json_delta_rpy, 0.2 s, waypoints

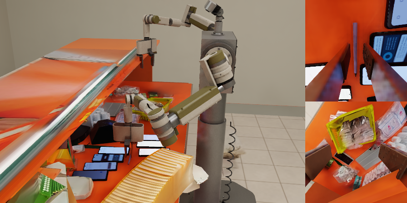R 421 -384 348, -1 -1 -100, 66 75 -2, 84. L 421 263 36, 0 0 -100, 100 5 0, 21. Camera 98 1766 884, 12 -93 -34, -99 -13 0

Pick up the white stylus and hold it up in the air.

{"left": {"position": {"x": -1.2, "y": -1.8, "z": -4.8}, "rotation": {"roll": 0.0, "pitch": -0.1, "yaw": -0.3}}}
